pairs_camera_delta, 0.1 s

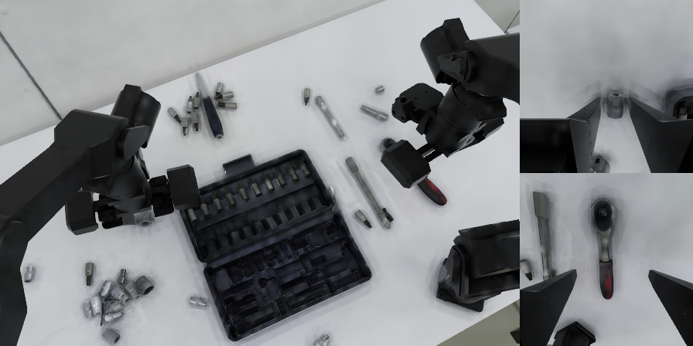R 267 -15 737, 1 45 89, 84 -49 24, 86. L -182 70 733, -1 45 89, 97 -23 12, 31. Camera 703, 0 -43 -90

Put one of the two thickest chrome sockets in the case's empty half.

R: rotation rx=+0.0 ry=+0.1 rz=+0.0 | L: position x=+0 y=+0 z=+0 rotation rx=+0.0 ry=-0.1 rz=-0.1 grip=-4
